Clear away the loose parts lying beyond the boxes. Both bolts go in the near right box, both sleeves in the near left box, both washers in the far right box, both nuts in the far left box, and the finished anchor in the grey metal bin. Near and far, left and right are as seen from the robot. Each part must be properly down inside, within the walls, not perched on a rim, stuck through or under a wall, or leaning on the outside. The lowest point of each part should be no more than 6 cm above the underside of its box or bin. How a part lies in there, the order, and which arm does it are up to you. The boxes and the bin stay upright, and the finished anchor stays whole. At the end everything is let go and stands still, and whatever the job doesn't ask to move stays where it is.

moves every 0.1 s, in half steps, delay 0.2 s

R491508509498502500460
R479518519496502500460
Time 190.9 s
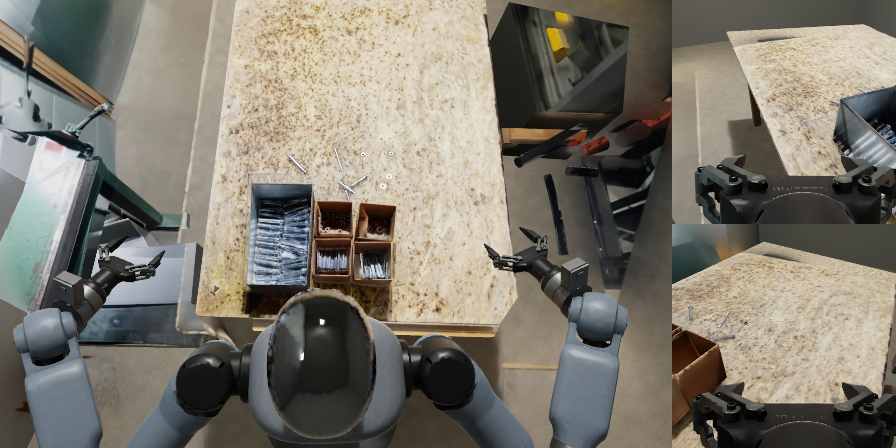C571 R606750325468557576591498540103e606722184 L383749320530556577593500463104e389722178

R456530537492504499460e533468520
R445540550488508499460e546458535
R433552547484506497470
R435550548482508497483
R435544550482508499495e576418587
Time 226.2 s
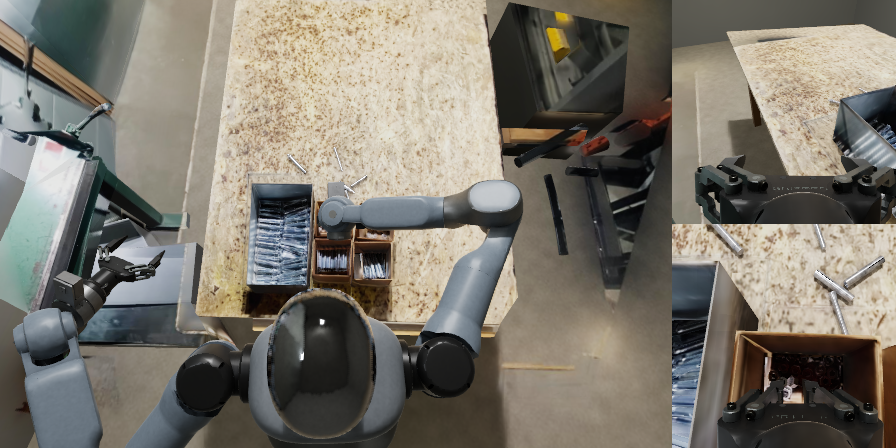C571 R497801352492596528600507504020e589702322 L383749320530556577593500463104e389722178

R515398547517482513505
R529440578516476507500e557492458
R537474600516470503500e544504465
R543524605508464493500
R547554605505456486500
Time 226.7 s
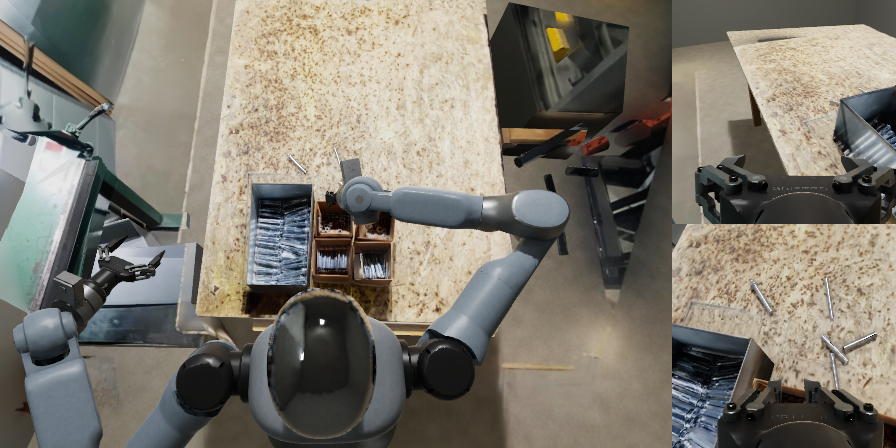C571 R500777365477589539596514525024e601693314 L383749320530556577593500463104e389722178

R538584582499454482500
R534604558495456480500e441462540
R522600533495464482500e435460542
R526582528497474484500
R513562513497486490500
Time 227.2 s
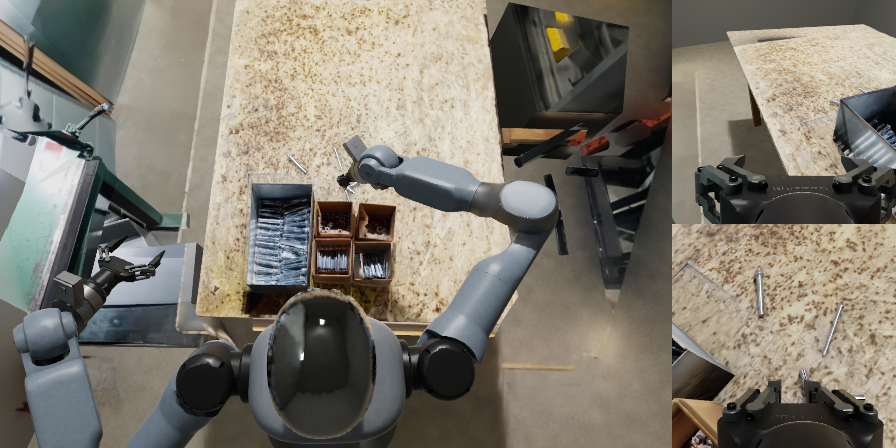C571 R506794384472592529577503564024e597692317 L383749320530556577593500463104e389722178

R510548503498494494500e467488518
R504524500e477480510
R508506505
R504500504
R504502500
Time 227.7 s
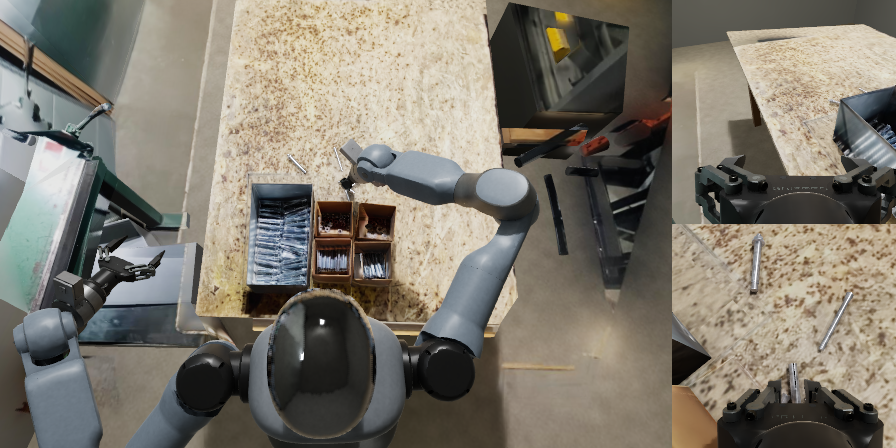C571 R508805387475594525570500572024e588689322 L383749320530556577593500463104e389722178

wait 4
R502514500
R502526502
R502536498e473490512
R500536496e465482514
R502522502
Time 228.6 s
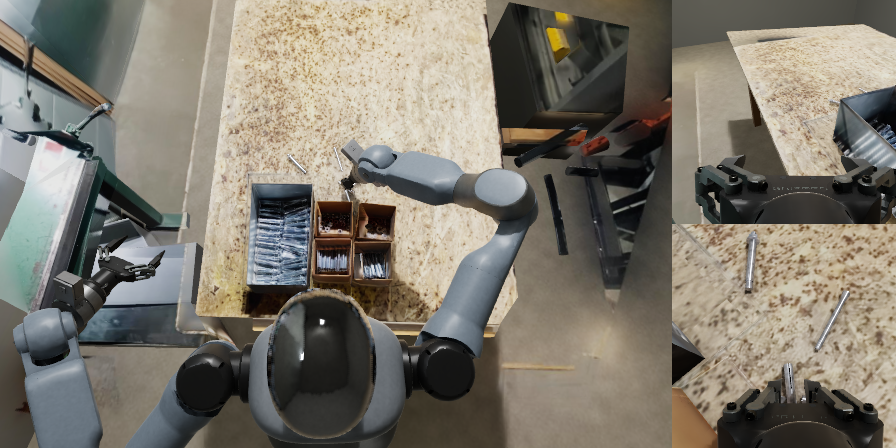C571 R509809388475594525570500571024e588690322 L383749320530556577593500463104e389722178

R502512504
R498508500e476480508
R498510496e470474508
R500500500500500500500
R500500500
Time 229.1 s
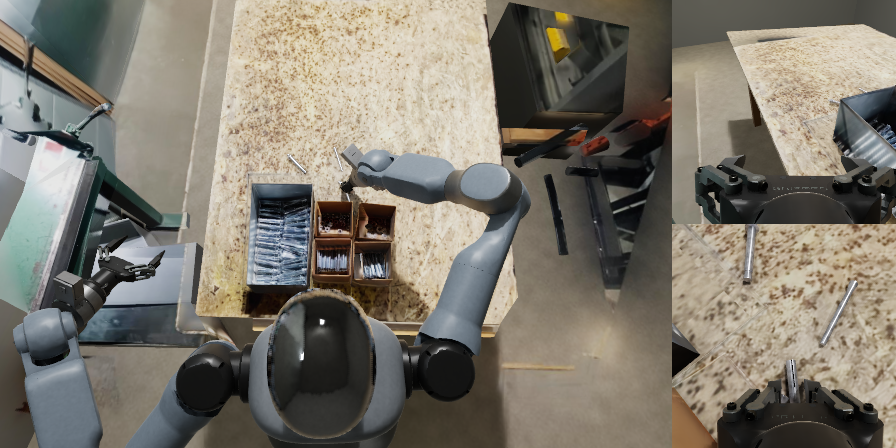C571 R509813387475593525570500571024e582687325 L383749320530556577593500463104e389722178

hold
hold
R500500500500500500475
R500502500500498500475
R500502500500498498486
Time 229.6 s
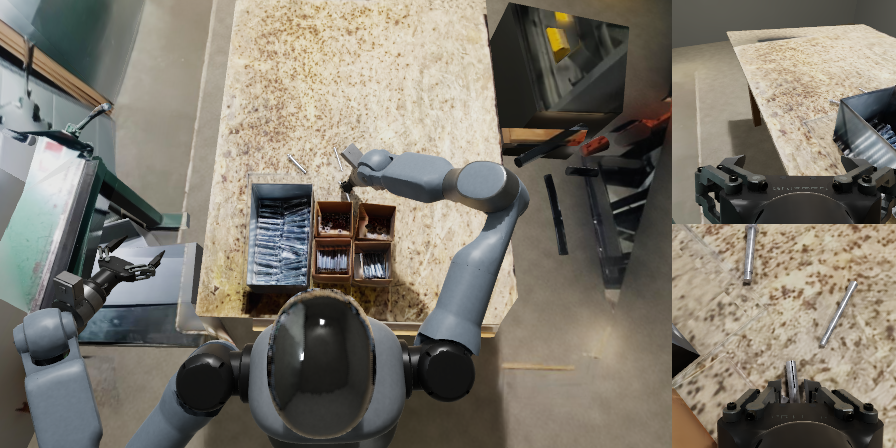C571 R509813388475594525570500571019e580685325 L383749320530556577593500463104e389722178

R500500502502500498488e486488503
R500500500500500500488e488488503
R502502498500498500488
hold
hold
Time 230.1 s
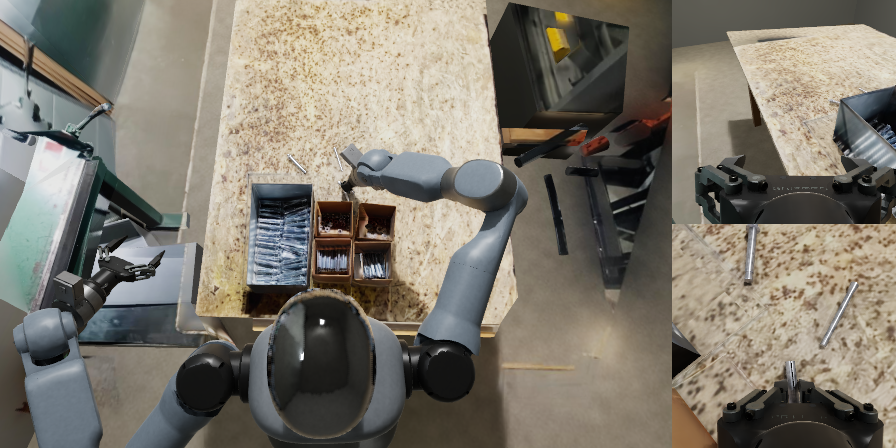C571 R509813388475594525570500571012e579683325 L383749320530556577593500463104e389722178

hold
R498480498
R500460498
R496416494500502498490
R495384488e496402470
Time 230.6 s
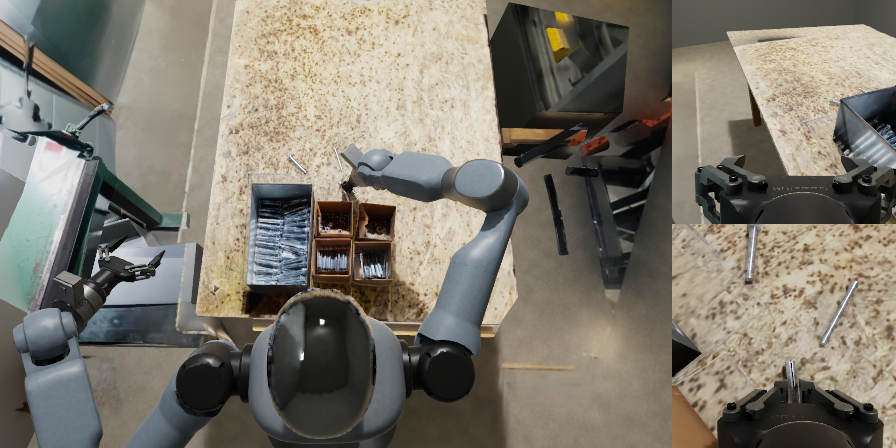C571 R509811387475594524570500572012e579680324 L383749320530556577593500463104e389722178

R486368467502500500490e495382458
R490372447500500496490
R484396411498502496490
R479412395500502496490
R475444367498500496490e480408441
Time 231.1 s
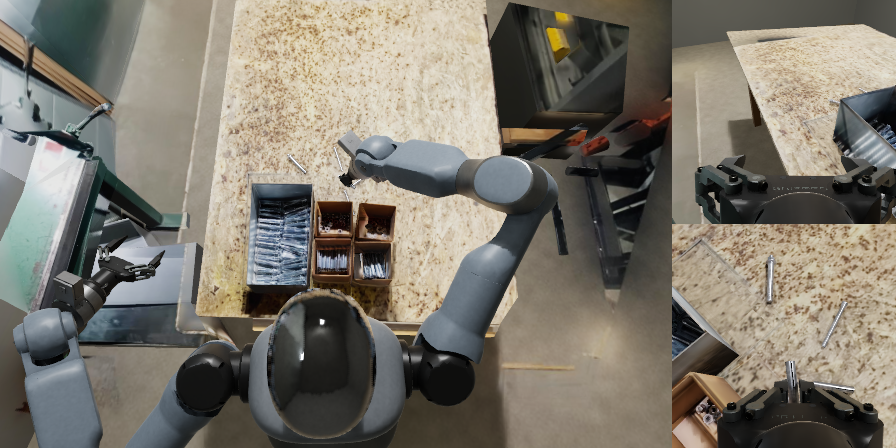C571 R508783378478595524572499569012e580659315 L383749320530556577593500463104e389722178

R475462363498500496490e466412444
R482486357497500492490
R481500359
R477522361496498496490
R477540371496500496490
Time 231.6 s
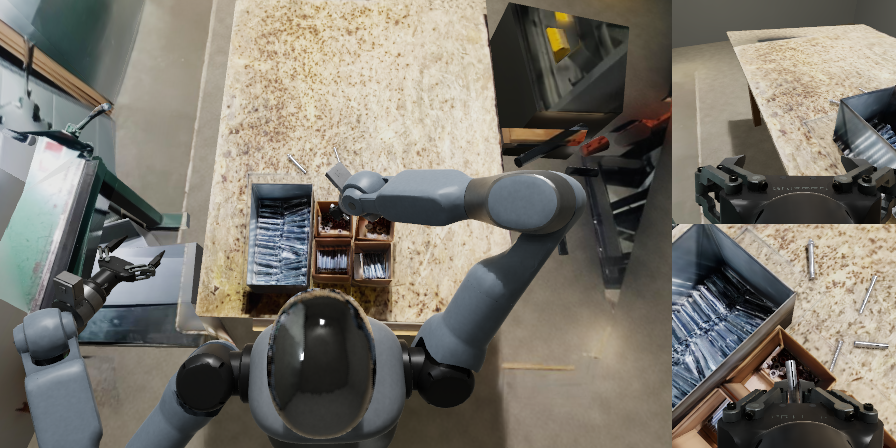C571 R502772347482595524575498566012e577641304 L383749320530556577593500463104e389722178

R480568407498500496490
R486590433e476584584
R492594468496500496490e498610588
R489590485494502498490
R490570505
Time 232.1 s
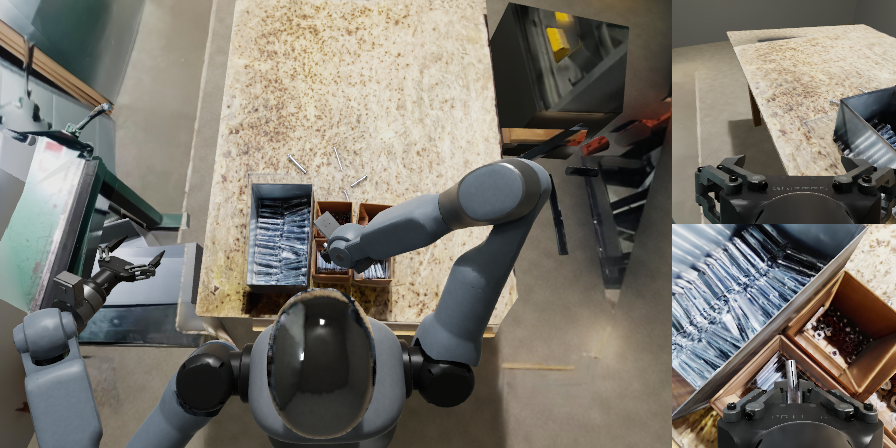C571 R497787324485596523575496566012e568647312 L383749320530556577593500463104e389722178

R496558504e511578537
R498542504e528576530
R496534498
R496516502500500502514
R498508504500500500506e518526505
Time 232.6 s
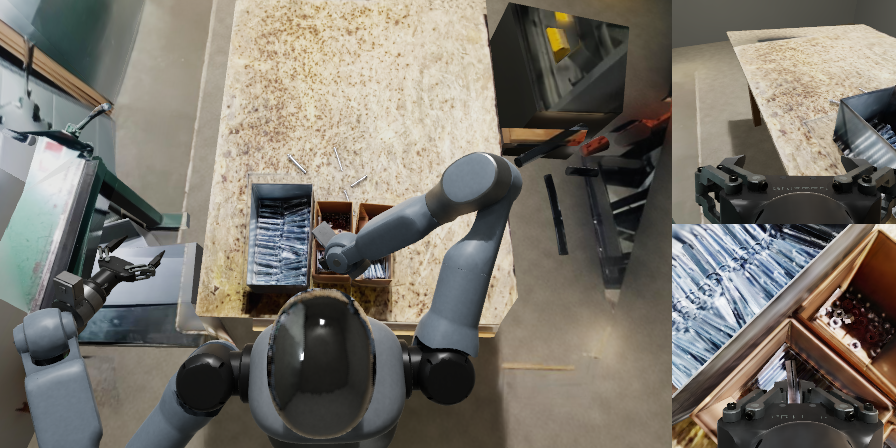C571 R495802323486597521575497566012e569667324 L383749320530556577593500463104e389722178

Re518522503
hold
hold
hold
hold
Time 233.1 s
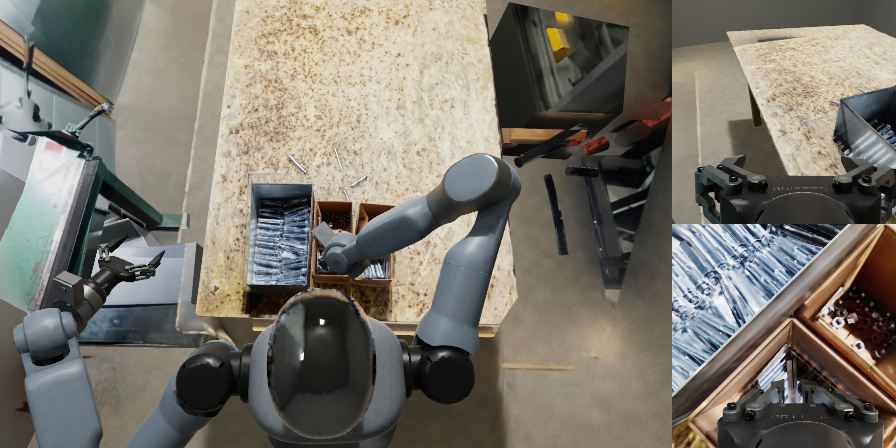C571 R495804324486597521575497566018e571670324 L383749320530556577593500463104e389722178

R502480498
R504462496500502502500
R506422500504512506500e552468470
R512392501506520506500e569460455
R516388523507526510507
R521398547507528512507
R533428580507538512505
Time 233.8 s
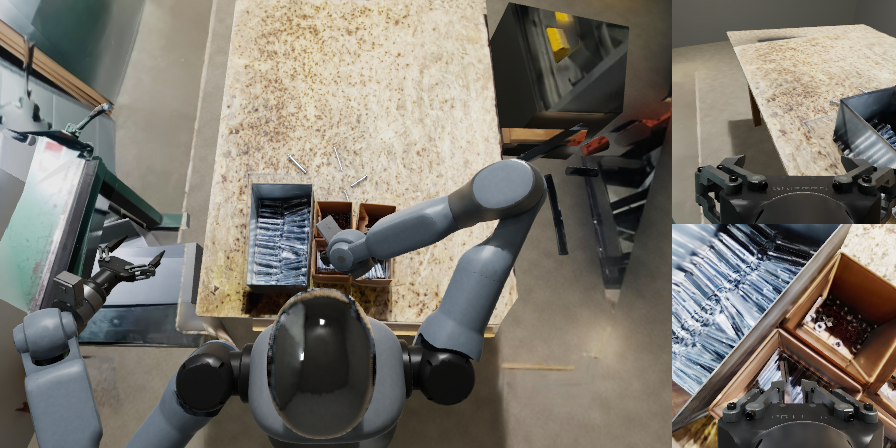C571 R498787324485596525583498556019e581665318 L383749320530556577593500463104e389722178

R537452600507544514500e568526469
R537482608503548512500e553552490
R533502600499550512500
R530514594497552510500
R530518590497552508500e507564522
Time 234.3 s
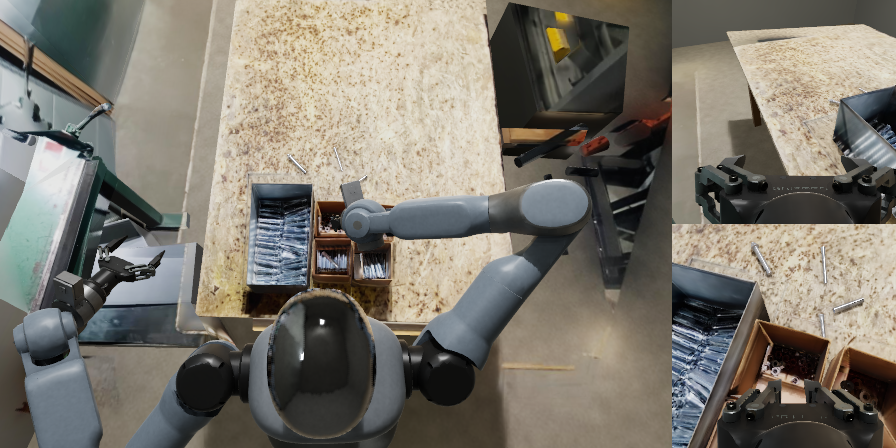C571 R506774346486593534597506522024e597666310 L383749320530556577593500463104e389722178

R528524584496552504500e510598529
R525530576494552506500
R521534573492552507500
R523536571492552503500e480586529
R520546567492552503500
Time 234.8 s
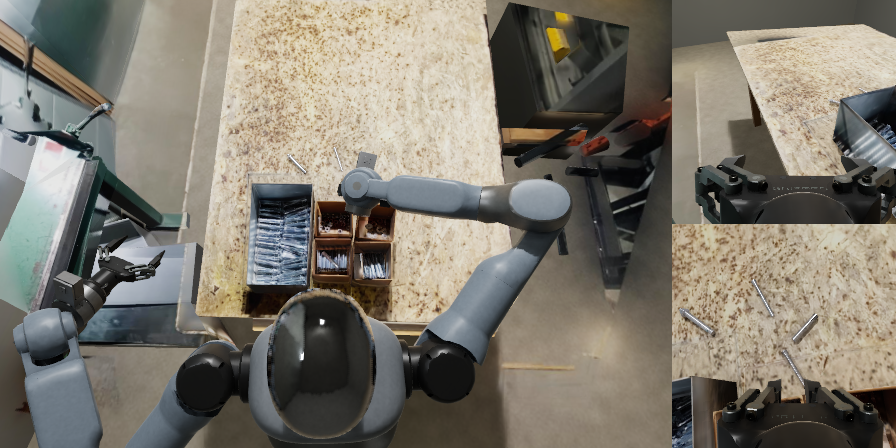C571 R514779367498593535596512475024e597683315 L383749320530556577593500463104e389722178

R520552565492552503500
R524564565494552500500e460572525
R522574561494552500500e453580523
R519576543492542501500
R516570535494532500500
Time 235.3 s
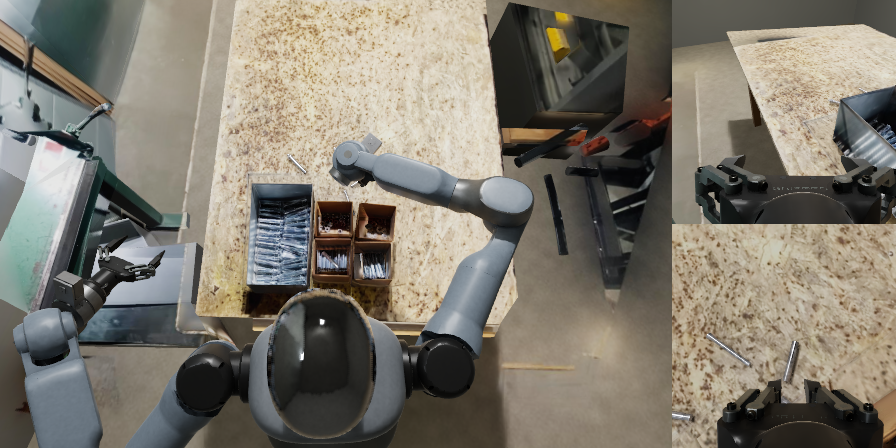C571 R519792384511595528574511433024e589701322 L383749320530556577593500463104e389722178

R512550525498522500500
R507538514498512500500e484544499
R502518506e494532498
R498510496
hold
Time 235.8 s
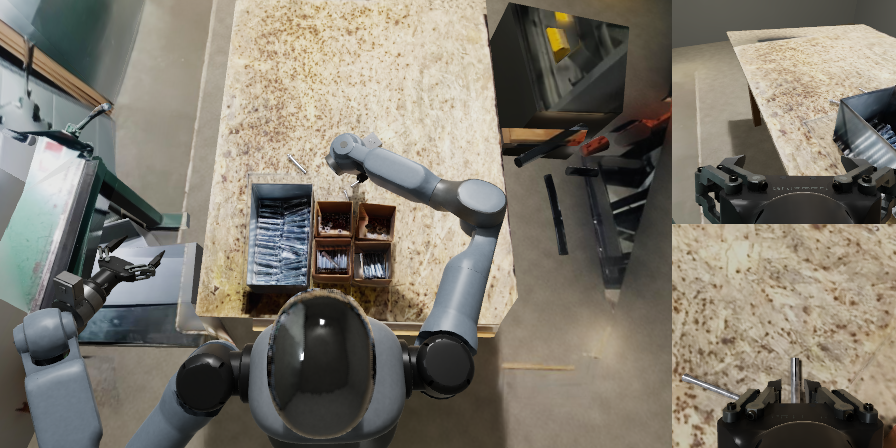C571 R522805391517596523558509419024e581712325 L383749320530556577593500463104e389722178

hold
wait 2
R498512498
R498526498
R500534498500502500500
R502534500
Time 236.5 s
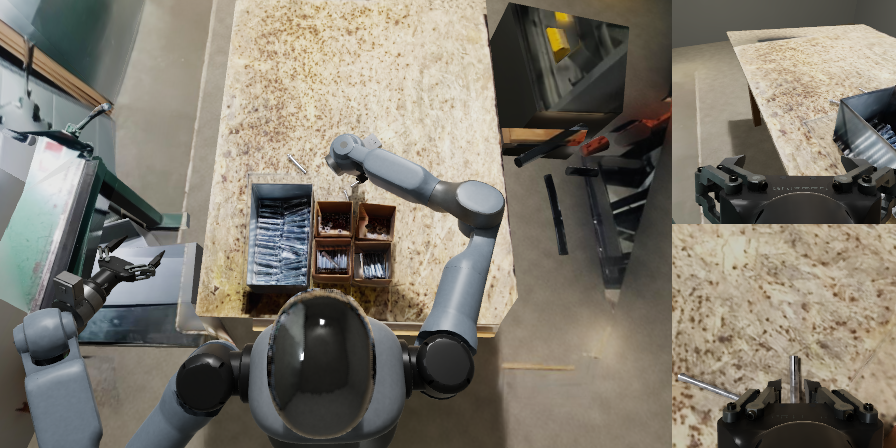C571 R521807391516596522557509419024e581714325 L383749320530556577593500463104e389722178

R502524500
R502518500
R500512502
R500510500
R500506500500500500475
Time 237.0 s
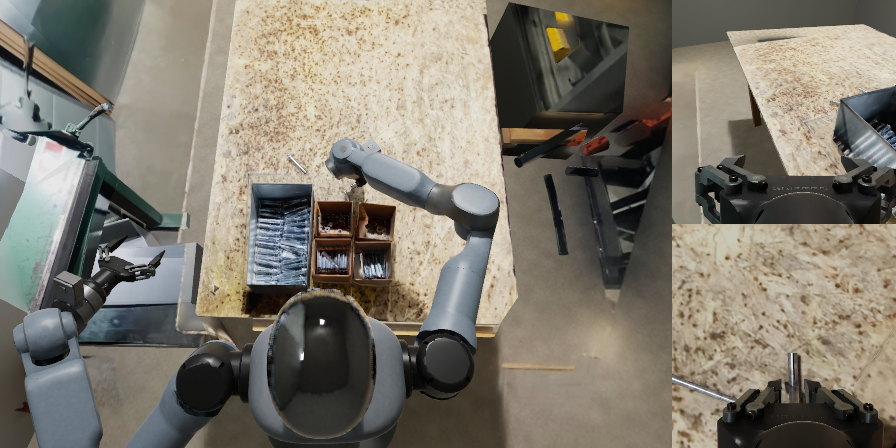C571 R521812391517596522557509418024e580717325 L383749320530556577593500463104e389722178

R502504500500500498475
R500502500500500498486
R500502500500500500489e502510496
R502502500500500500489e504510496
R502504496500500500489
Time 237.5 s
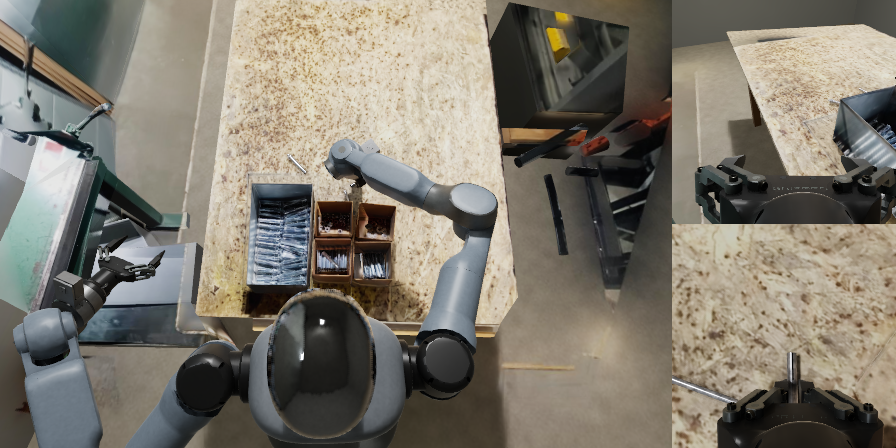C571 R521813391517596522557508418012e579718325 L383749320530556577593500463104e389722178

R502502498
hold
hold
hold
R502484498500498500490
R502466498
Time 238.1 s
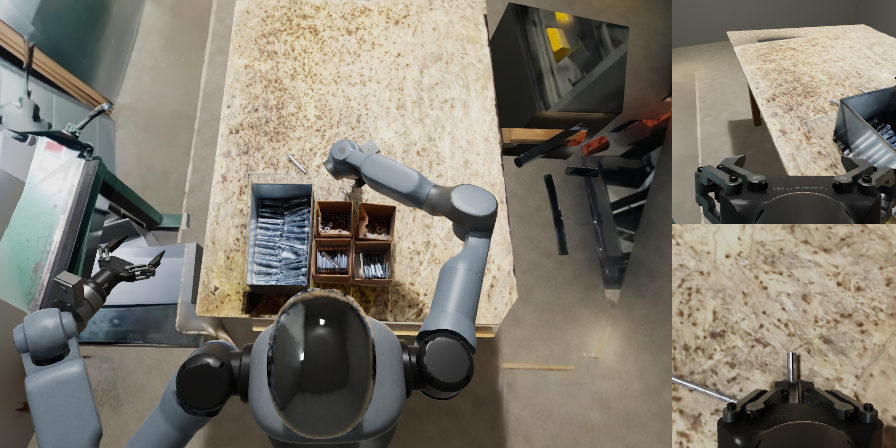C571 R521813391517596522557509418012e580718324 L383749320530556577593500463104e389722178

R496422496502488502490
R487388491504480504490
R480374469506474506490
R472378446504468506490
R465396420504464504490
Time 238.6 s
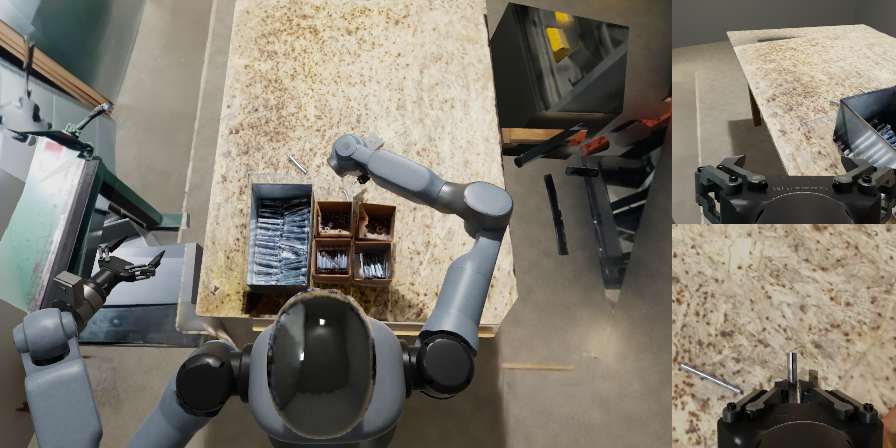C571 R521798387515596523564509424012e585712323 L383749320530556577593500463104e389722178

R460410406506462506490
R457434389504458506490
R458446385504458506490
R456464375504456504490
R456472375506458504490
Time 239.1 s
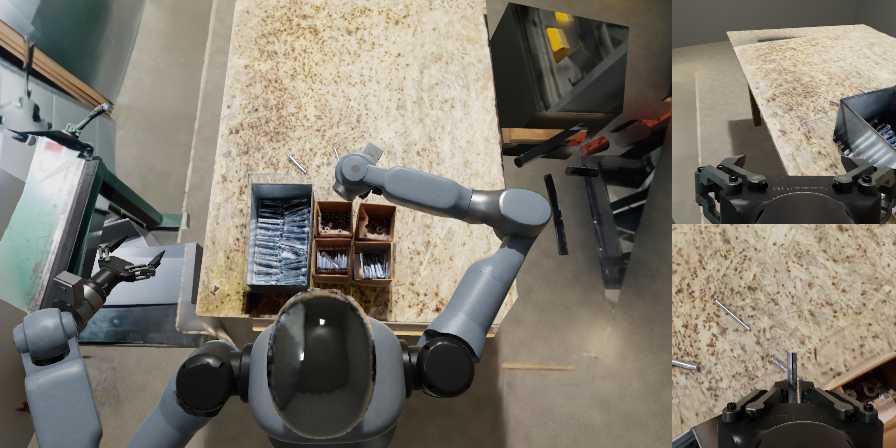C571 R514777365502596528585513449012e597702317 L383749320530556577593500463104e389722178

R453484373504458506490e513480489
R452492375504458506490e506480496
R458514383504464504490
R455532391504466504490
R460560416502472504490
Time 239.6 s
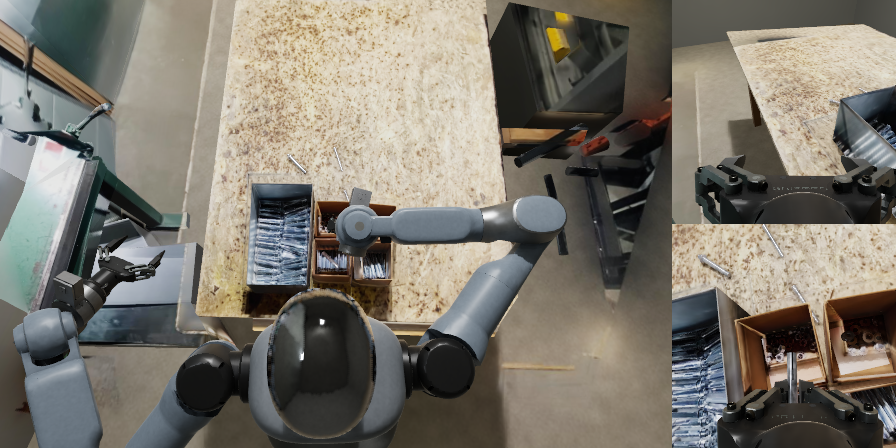C571 R503774333488595530597518482012e601699314 L383749320530556577593500463104e389722178

R468578444500476504490
R482580473500484500490e479504513
R487574493500488500490e479492513
R493556513502494500490
R497548512
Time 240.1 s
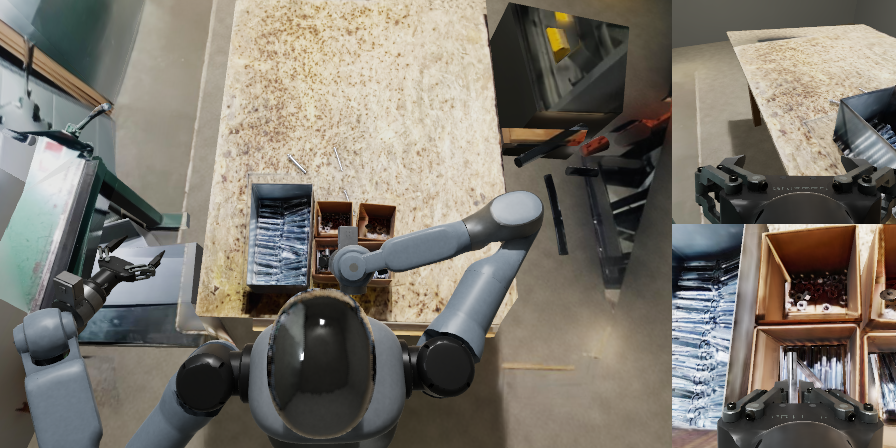C571 R495791318479594528598521503012e596704318 L383749320530556577593500463104e389722178

R494534506
R494526504e485492511
R494514504500500502514e485482511
R499502508502498500507
R499496508
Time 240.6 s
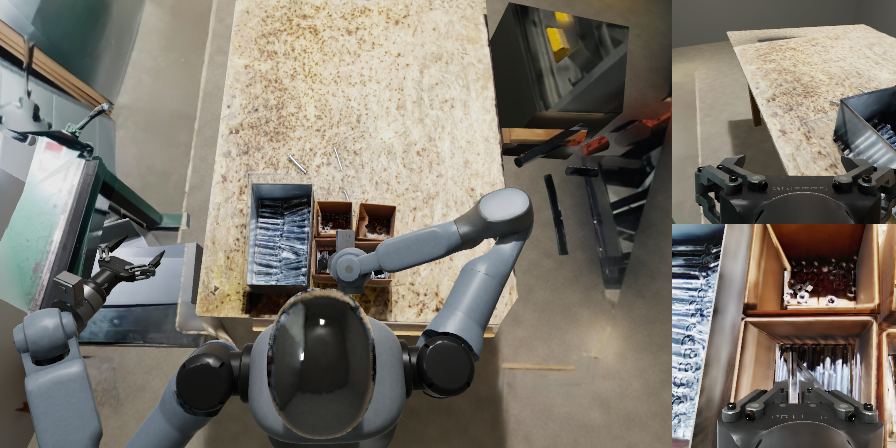C571 R494802319479594527598521504012e593706319 L383749320530556577593500463104e389722178

R496496506
R496496504
R496496504
R496498504
R498498502
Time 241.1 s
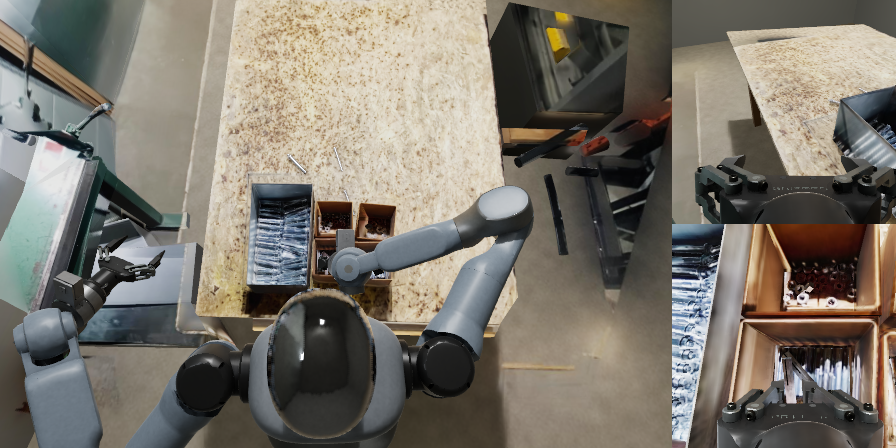C571 R494802320479594528598520505018e593704320 L383749320530556577593500463104e389722178

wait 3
R498480500
R500460500
R505420514498500498504
R510392525496500496500
R514388567498498498500
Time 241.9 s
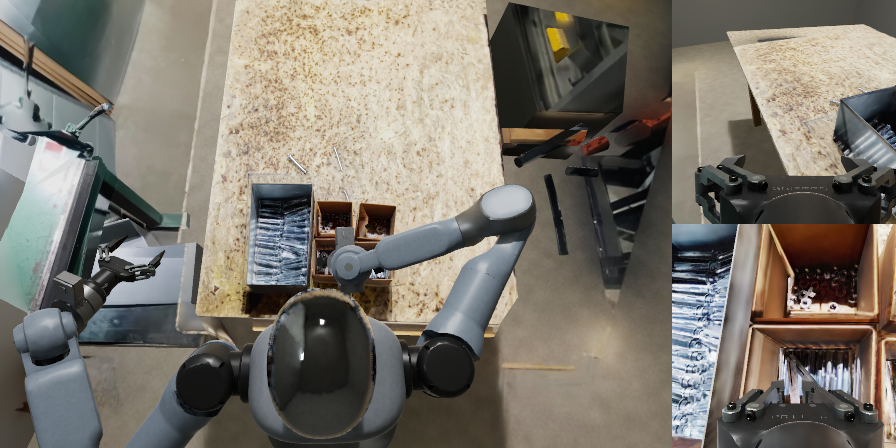C571 R494796320480594526598520505019e594701319 L383749320530556577593500463104e389722178

R526404590496498496500e544474467
R540434622496502494500e540538473
R541460632494500496500
R547494633490502495500
R547512633490502495500
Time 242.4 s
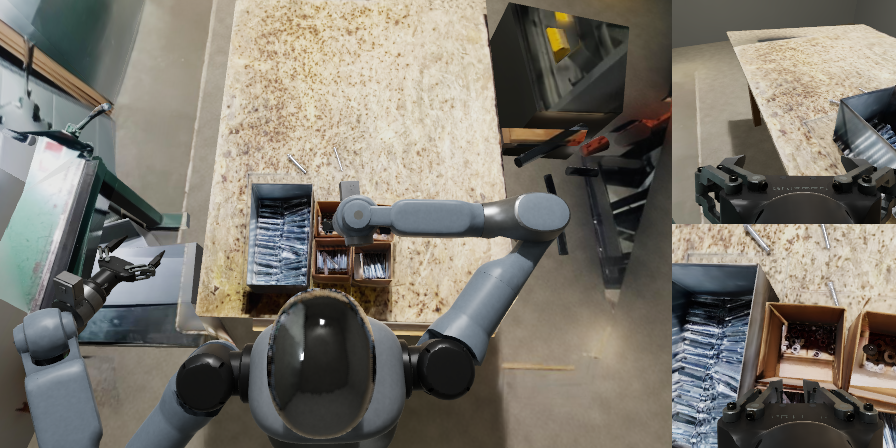C571 R501773339483596521598515509022e601696314 L383749320530556577593500463104e389722178

R542548617490502495500
R539574606490502495500
R531604572490500495500
R523620551492502495500e473498520
R513612521492500495500e475484520
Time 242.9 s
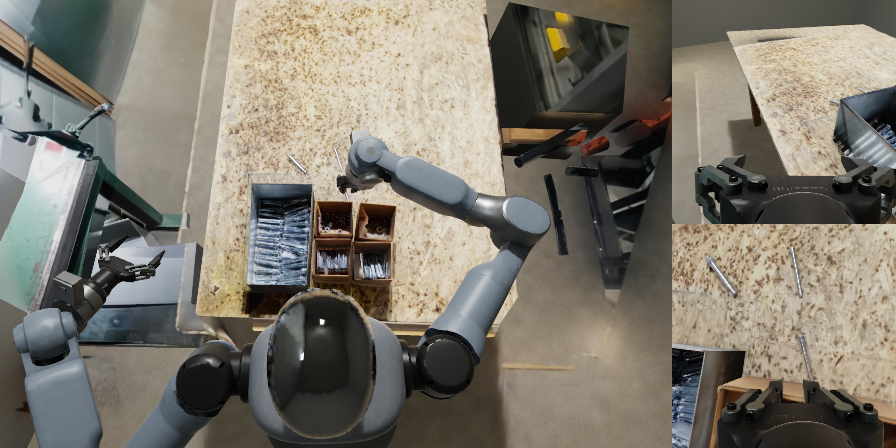C571 R510782369487598514599511510022e598711316 L383749320530556577593500463104e389722178

R515584517496500494500
R507556508
R506546498e489486509
R502524496e491476509
R506504502
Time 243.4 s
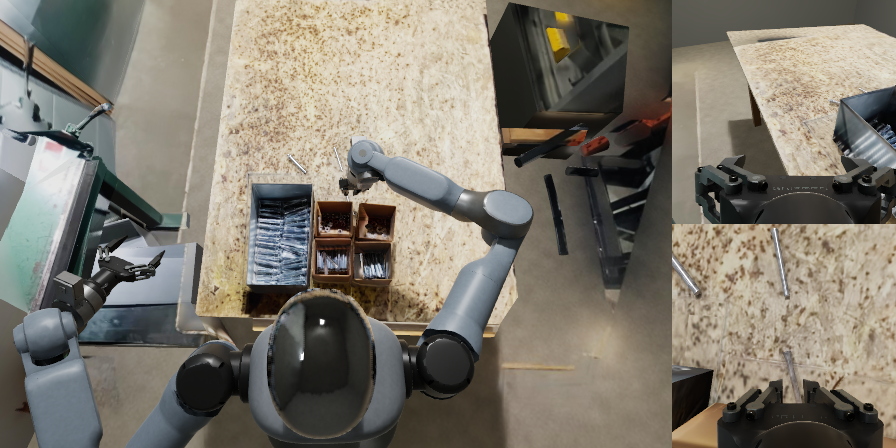C571 R512804374490599509599510510022e594712318 L383749320530556577593500463104e389722178

hold
hold
hold
R500514498500498498500
R498526498500496500500
R498536494498494500500e487486509
